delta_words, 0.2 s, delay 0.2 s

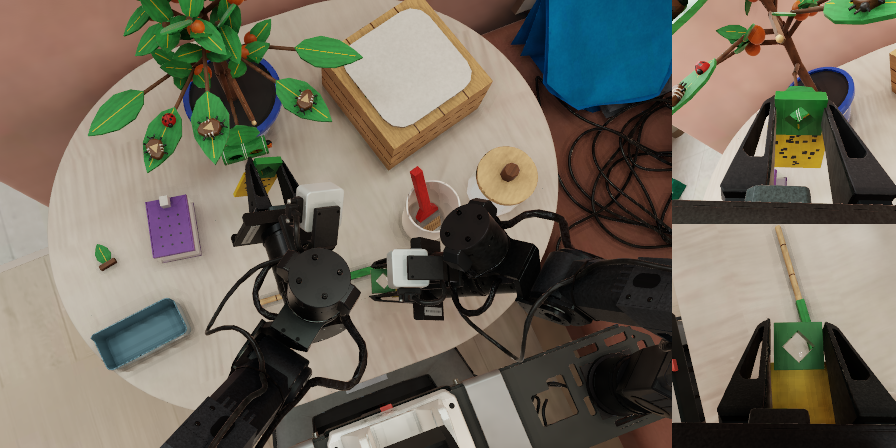R 62 796 103, -77 64 1, -1 -2 100, 32. L -78 668 209, -33 17 93, 86 46 22, 31. Camera 910, 0 98 22, 100 0 0

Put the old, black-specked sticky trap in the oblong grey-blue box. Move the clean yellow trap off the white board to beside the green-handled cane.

R left 20 down 83 near 40 tipnear 1 ccw 1 tipright 2 close 15 L left 62 down 58 near 27 tipnear 32 cw 23 tipleft 22 close 15
